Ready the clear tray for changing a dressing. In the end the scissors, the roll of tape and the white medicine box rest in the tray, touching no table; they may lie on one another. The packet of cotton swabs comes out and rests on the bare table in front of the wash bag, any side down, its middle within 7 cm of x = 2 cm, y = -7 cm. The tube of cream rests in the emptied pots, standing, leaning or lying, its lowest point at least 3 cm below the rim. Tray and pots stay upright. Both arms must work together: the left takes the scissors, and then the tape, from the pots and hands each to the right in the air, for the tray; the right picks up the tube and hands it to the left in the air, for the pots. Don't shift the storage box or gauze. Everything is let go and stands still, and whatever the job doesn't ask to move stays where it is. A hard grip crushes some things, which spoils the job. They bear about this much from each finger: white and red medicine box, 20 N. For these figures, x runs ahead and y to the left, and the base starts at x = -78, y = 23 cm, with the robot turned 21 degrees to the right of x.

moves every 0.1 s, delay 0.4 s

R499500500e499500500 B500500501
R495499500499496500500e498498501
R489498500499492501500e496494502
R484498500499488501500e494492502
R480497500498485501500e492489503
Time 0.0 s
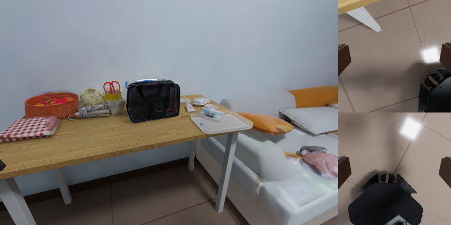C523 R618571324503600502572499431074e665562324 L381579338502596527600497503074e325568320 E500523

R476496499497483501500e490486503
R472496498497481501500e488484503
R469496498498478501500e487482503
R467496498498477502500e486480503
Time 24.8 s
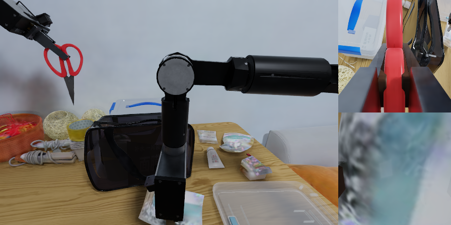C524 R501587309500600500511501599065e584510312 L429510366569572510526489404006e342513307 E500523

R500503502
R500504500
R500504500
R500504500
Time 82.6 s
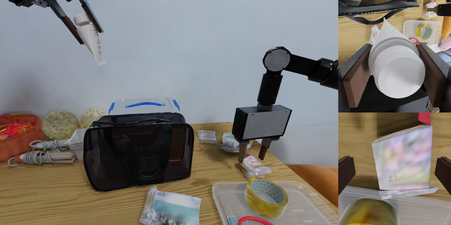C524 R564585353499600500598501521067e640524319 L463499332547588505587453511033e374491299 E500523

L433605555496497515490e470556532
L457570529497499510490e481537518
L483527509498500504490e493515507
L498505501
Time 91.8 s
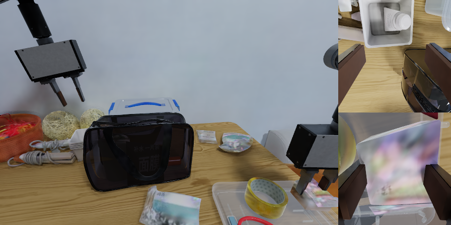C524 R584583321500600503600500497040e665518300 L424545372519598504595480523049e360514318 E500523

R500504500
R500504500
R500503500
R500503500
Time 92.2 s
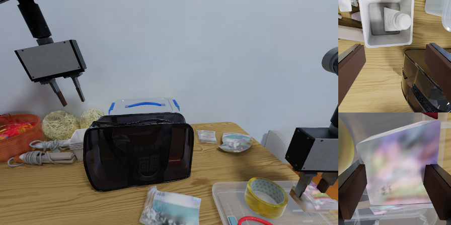C524 R584585321500600503600500497040e665518301 L424545372519598504595480523049e360514318 E500523

R500503500
R501503500
R501503500e501497496
R500502500e501496496
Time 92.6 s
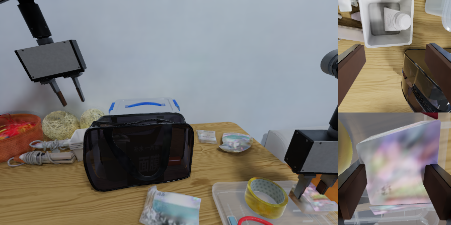C524 R584586321500600503600500497040e665519301 L424545372519598504595480523049e360514318 E500523

R500502500
R500503500
R500503500
R500502500
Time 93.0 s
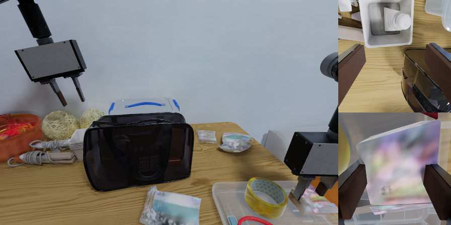C524 R584587321500600503600500497040e665518300 L424545372519598504595480523049e360514318 E500523

R500502500
R500503500
hold
hold
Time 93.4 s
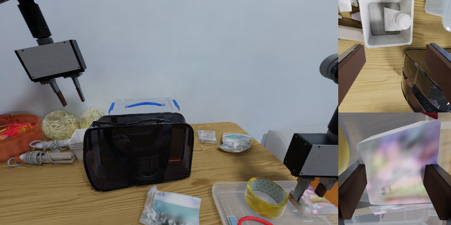C524 R584588321500600503600500497040e665518300 L424545372519598504595480523049e360514318 E500523

hold
hold
R500500500500500500515
R500500500500500500515
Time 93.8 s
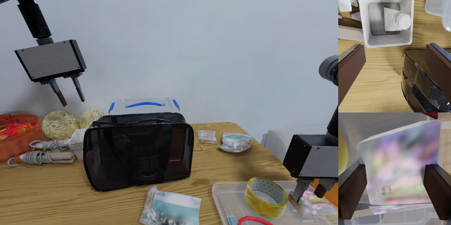C524 R584589321500600503600500497040e665519300 L424545372519598504595480523049e360514318 E500523

R500500500500500500506
hold
hold
hold
R500491500
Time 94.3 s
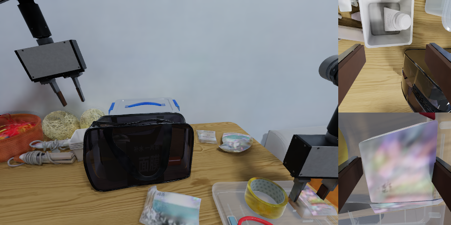C524 R584589321500600503600500497055e665518300 L424545372519598504595480523049e360514318 E500523

R500482500
R500470500
R500461500
R499458500
R499458500
R499476500
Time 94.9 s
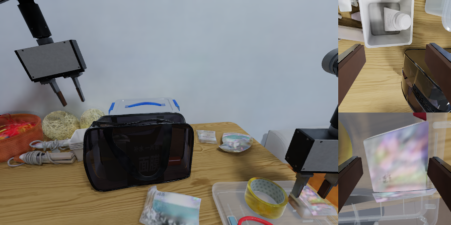C524 R584583321501600503600500497055e665516299 L424545372519598504595480523049e360514318 E500523

R499494500
R500500500
hold
hold
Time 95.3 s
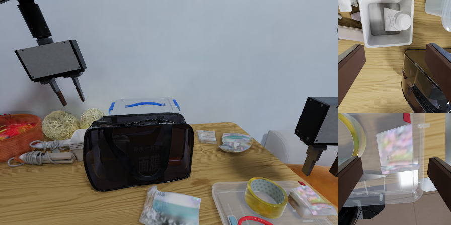C524 R584567320501600503600500497055e662511296 L424545372519598504595480523049e360514318 E500523

hold
hold
hold
hold
